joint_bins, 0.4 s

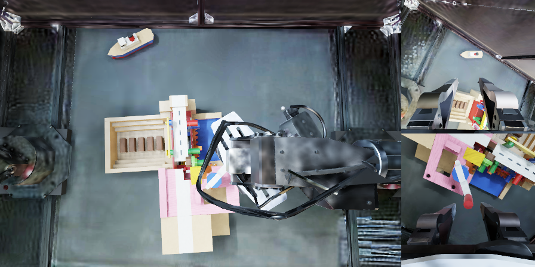R joints -1 7 -11 0 93 150, 0 -65 254, 0 -1 -100, 87 50 -1, 39. L joints 59 -40 10 1 90 118, 196 361 394, 44 -24 -86, 39 -81 43, 32. Camera 0 1 699, 12 0 -99, 1 -100 0

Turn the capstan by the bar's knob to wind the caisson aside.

128 128 139 128 117 128 167 128 128 128 128 128 128 135
